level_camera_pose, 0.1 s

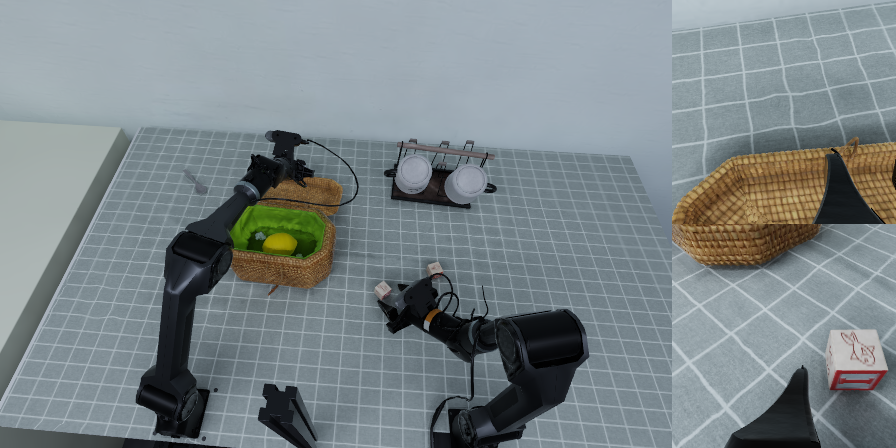R 140 874 356, -54 54 65, 78 2 63, 62. L -110 810 709, 17 72 67, 97 -1 -24, 32. Camera 911, 0 84 54, 100 -1 0
R535719339446554565578502563062 L472703427517572567597499476032

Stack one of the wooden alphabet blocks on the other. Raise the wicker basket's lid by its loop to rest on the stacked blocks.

R532721344447554565578501563062 L474707431517572567597500475032
